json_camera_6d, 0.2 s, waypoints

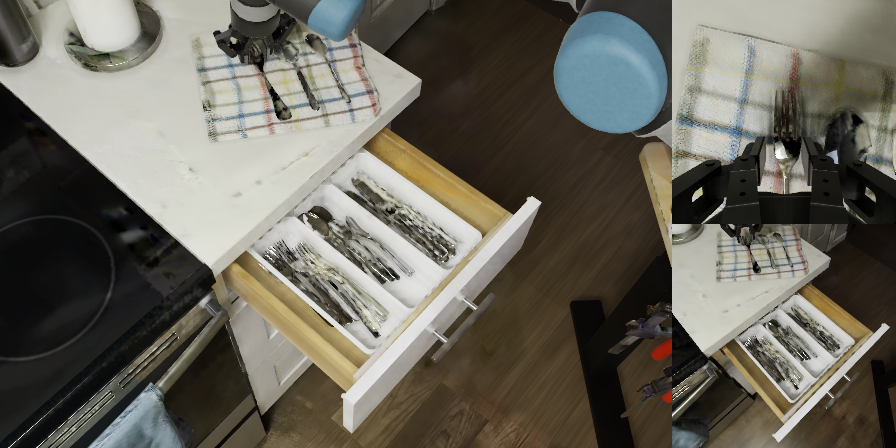R -136 -289 1168, -11 26 96, 92 -34 20, 29. Camera 877, -1 -52 -85
{"arm": {"position": [-0.136, -0.289, 1.168], "rotation": [-0.375, -0.905, 0.199, 0.920, -0.337, 0.200], "gripper": 0.029}}

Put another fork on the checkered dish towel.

{"arm": {"position": [-0.129, -0.286, 1.134], "rotation": [-0.393, -0.899, 0.196, 0.912, -0.353, 0.210], "gripper": 0.029}}
